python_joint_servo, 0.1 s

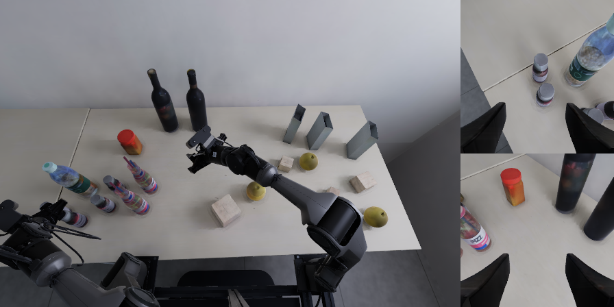R joints 46 109 -85 16 21 -18, 363 104 224, 47 62 -62, 79 -61 -1, 58. L joints 60 52 -41 0 45 2, 124 515 237, 34 55 -76, 85 -52 0, 64. Camera -3 9 861, 48 -3 -88, -1 -100 2
right.servo_j([0.800, 1.900, -1.487, 0.283, 0.368, -0.320])
right.gripper.move(0.058)
left.servo_j([1.045, 0.902, -0.723, -0.007, 0.784, 0.031])
left.gripper.move(0.064)

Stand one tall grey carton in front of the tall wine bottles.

right.servo_j([0.692, 1.791, -1.384, -0.020, 0.392, 0.043])
right.gripper.move(0.059)
left.gripper.move(0.065)
